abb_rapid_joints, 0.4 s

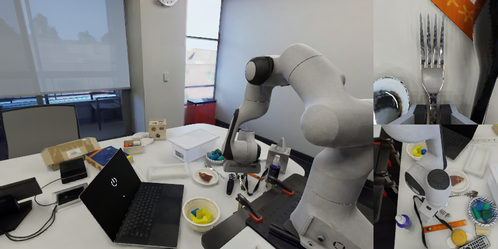R joints -24 59 -1 -120 19 178 42, 426 -233 18, -1 0 -100, -65 -76 1, 13. Camera -84 572 651, 74 -58 -34, -61 -79 3
MoveAbsJ [-24.3,58.6,-0.9,-120.1,19.0,178.0,41.9], vmax, fine, tool0;
g_MoveTo 12.6;

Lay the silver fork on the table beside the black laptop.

MoveAbsJ [-24.6,59.3,-0.7,-119.5,18.9,178.4,42.1], vmax, fine, tool0;
g_MoveTo 14.4;
